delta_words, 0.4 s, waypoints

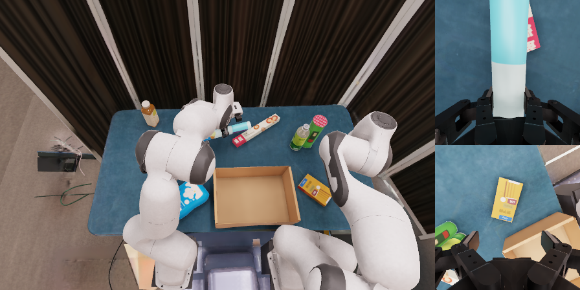R 454 903 382, 0 100 0, -45 0 -89, 85. L 18 1099 662, 0 100 -1, 28 -1 -96, 36. Camera 1205, -1 88 47, 100 1 0

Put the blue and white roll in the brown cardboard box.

R right 0 L right 62 up 45 near 133 cw 6 close 36
